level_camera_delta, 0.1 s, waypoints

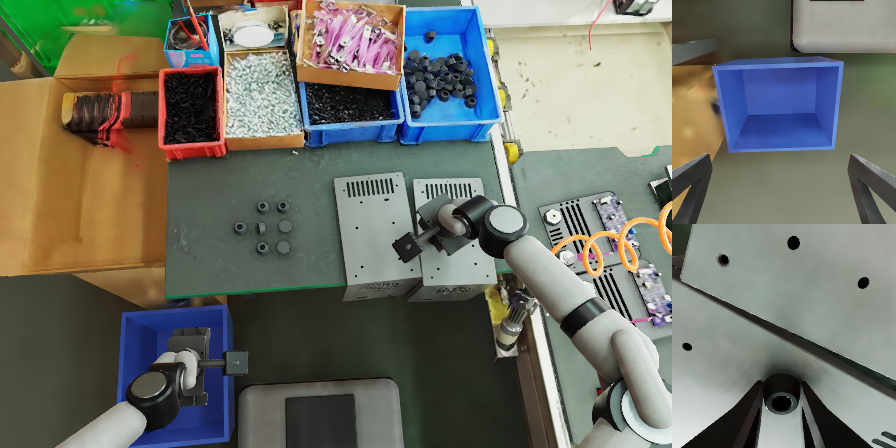R 239 880 277, 0 100 0, -54 0 84, 23. L -220 970 34, 2 100 -1, 5 -1 -100, 89. Base. Camera 907, 5 94 32, 100 -5 0

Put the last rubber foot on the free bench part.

R494486497499501500490 L500500500499500501499 B500500500
